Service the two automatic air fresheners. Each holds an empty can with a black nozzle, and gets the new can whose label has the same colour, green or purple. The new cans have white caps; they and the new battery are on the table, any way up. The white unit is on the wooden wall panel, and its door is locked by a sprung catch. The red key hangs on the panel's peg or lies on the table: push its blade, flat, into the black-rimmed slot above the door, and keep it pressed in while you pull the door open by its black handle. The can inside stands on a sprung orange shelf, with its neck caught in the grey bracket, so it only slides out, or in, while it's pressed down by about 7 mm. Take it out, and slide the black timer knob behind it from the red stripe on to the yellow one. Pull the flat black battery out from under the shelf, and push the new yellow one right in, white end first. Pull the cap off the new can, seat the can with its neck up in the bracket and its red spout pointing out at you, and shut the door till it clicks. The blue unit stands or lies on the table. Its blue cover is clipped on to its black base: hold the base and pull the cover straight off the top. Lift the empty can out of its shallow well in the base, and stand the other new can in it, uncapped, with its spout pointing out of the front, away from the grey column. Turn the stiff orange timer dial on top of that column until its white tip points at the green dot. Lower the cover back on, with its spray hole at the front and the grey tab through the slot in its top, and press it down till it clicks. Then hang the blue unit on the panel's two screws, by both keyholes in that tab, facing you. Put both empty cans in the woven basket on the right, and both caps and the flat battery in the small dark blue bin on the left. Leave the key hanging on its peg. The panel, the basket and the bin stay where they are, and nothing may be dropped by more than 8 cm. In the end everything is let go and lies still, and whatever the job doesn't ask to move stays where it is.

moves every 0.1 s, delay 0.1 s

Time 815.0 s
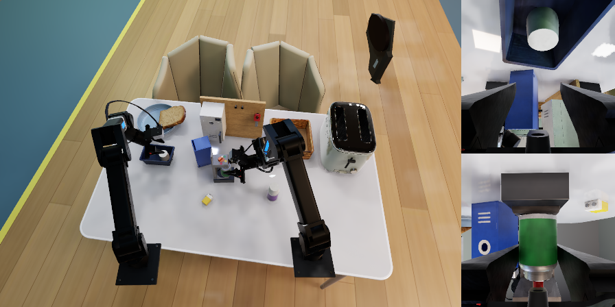C558 R489758391409541500500499400047 L421752415563577511485498599054

hold
hold
hold
hold
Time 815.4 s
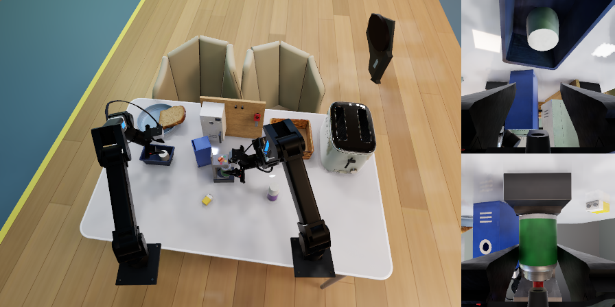C558 R489758391409542500499499400047 L421752415563577511485498599054

R499501500500500495490
R498502500500500491490
R497502500501499490490
R497503499501499490490
R497504499500500492490
